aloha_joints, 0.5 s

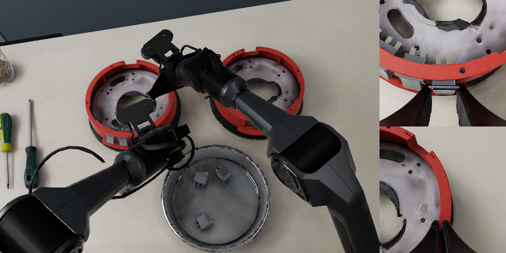R joints 35 135 -111 -3 38 -3, 519 19 86, 48 36 -80, 61 -79 1, 0. L joints -39 119 -75 39 43 -91, 367 69 61, 50 14 -85, 32 -95 3, 24. Camera 14 -12 852, 43 -1 -90, -12 -99 -4
[-0.685, 2.073, -1.305, 0.684, 0.753, -1.589, 0.24, 0.616, 2.351, -1.936, -0.056, 0.660, -0.052, 0.00]

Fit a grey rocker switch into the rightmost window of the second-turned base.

[-0.668, 2.108, -1.395, 0.598, 0.819, -1.540, 0.37, 0.616, 2.351, -1.936, -0.056, 0.660, -0.052, 0.00]
